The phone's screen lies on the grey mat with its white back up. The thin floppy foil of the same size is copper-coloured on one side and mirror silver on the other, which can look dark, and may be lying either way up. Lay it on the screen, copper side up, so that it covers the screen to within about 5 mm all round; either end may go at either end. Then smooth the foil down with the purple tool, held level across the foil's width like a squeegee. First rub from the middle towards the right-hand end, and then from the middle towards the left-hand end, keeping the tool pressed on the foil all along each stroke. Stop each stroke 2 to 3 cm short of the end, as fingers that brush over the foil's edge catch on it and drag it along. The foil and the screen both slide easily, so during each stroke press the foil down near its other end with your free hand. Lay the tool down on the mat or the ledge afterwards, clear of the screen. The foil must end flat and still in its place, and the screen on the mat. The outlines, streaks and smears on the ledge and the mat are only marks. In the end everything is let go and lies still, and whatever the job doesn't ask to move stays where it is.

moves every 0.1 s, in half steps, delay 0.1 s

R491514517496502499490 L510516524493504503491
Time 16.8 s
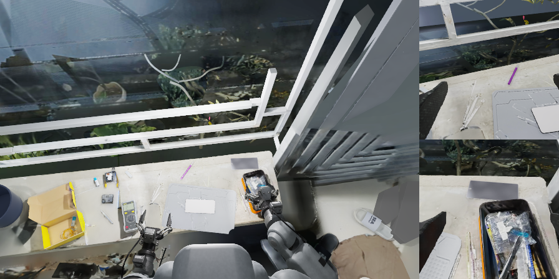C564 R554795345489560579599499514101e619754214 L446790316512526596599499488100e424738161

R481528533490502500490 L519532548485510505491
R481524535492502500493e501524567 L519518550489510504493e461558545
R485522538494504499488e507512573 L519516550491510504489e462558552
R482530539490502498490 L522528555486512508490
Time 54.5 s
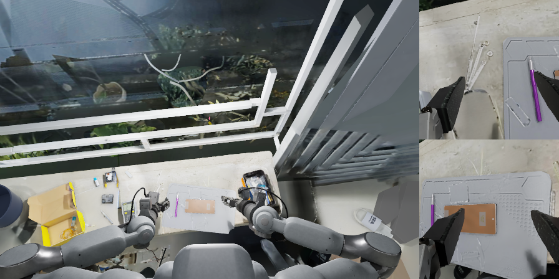C564 R521806331464583543591542496069e632728264 L442810333503582557600500495070e363715254

hold
hold
hold
hold
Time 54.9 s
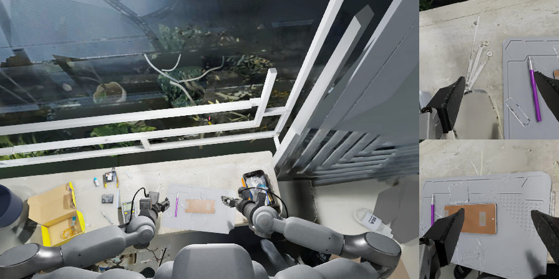C564 R521806331464583543591542496069e632728264 L442810333503582557600500495070e363715254

hold
hold
hold
hold
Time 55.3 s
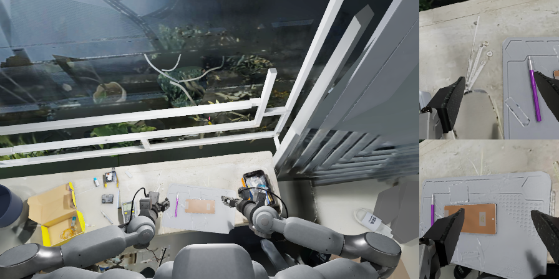C564 R521806331464583543591542496069e632728264 L442810333503582557600500495070e363715254

hold
hold
hold
hold
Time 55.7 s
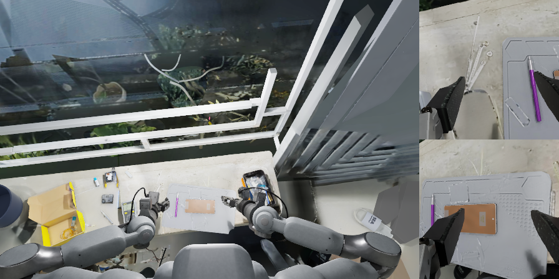C564 R521806331464583543591542496069e632728264 L442810333503582557600500495070e363715254

done
